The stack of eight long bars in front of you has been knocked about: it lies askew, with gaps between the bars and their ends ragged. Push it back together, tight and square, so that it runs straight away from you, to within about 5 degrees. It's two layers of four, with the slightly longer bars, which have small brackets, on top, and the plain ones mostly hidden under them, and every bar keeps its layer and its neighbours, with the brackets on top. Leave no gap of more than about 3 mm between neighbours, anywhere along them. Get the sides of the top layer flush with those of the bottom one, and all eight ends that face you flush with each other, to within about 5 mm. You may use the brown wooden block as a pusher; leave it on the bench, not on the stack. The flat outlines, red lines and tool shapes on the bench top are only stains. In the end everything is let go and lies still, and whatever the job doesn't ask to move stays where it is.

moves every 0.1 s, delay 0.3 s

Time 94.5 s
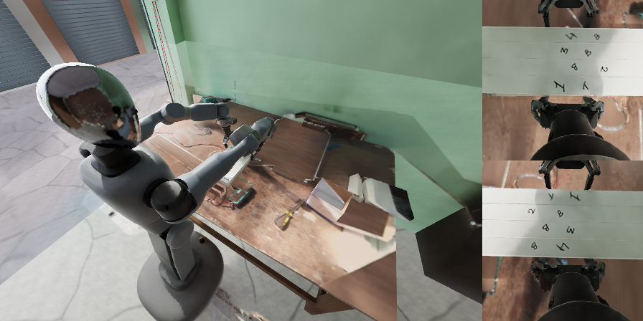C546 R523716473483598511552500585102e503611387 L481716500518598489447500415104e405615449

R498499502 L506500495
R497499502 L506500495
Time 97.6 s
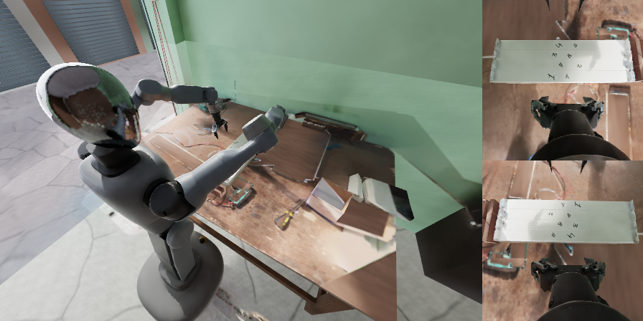C546 R529688458481597513553499585103e516588367 L466689498520597488446500416104e382589455

R507501496 L493501507
R507502496 L493501507
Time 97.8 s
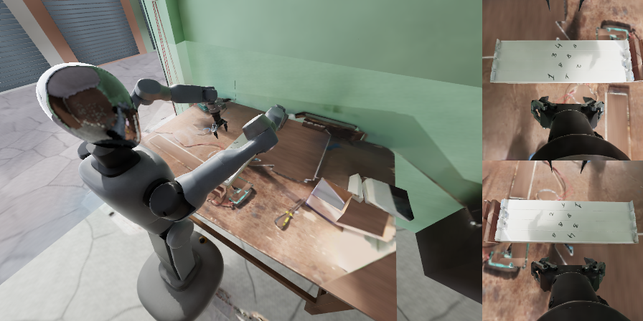C546 R529688458481597513553499585103e516587367 L466688498520597488446500416104e382589455

R505501497 L494500506
R504500498 L497500504
R503500499 L498500502
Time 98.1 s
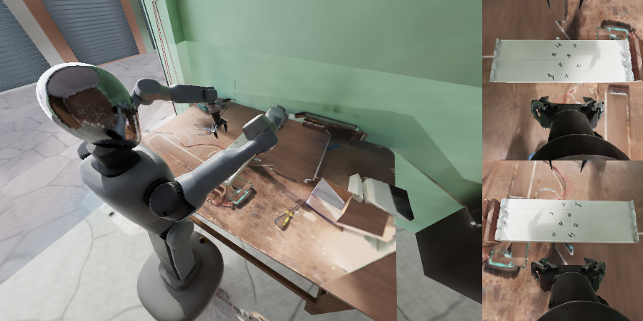C546 R530688458481597512553499585103e516587367 L465689498519597488446500416104e381589455

hold
hold
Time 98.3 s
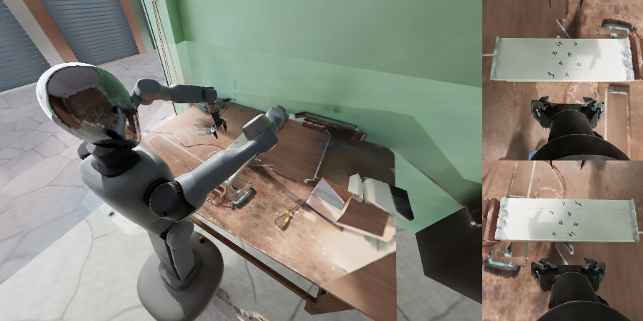C546 R530688457481597512553499585103e516587367 L464689499519597488446500416104e381589455

hold
hold
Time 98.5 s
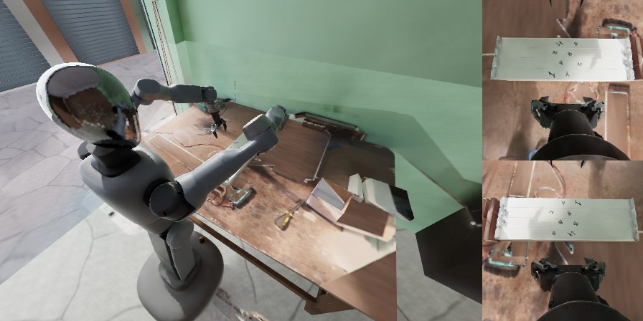C546 R531688457482598512553499585103e516587367 L464689499519598488447500415104e381589455

hold
hold
